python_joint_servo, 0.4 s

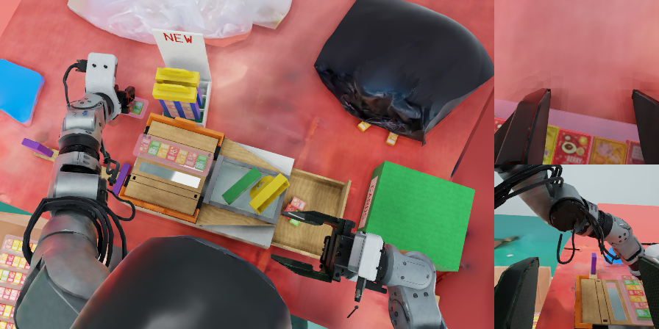R joints -31 -54 42 -5 60 -26 70, 172 -25 257, -21 96 16, 98 21 0, 49. L joints -39 38 21 63 -13 23 -16, 310 393 10, 61 23 -76, 35 -94 0, 41. Camera 115 -1 788, 22 11 -97, 46 -89 0
right.servo_j([-0.535, -0.937, 0.733, -0.087, 1.041, -0.459, 1.230])
right.gripper.move(0.049)
left.servo_j([-0.679, 0.671, 0.373, 1.094, -0.219, 0.404, -0.275])
left.gripper.move(0.041)

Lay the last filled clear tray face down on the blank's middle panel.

right.gripper.move(0.050)
left.servo_j([-0.444, 0.613, 0.416, 0.686, -0.297, 0.582, -0.234])
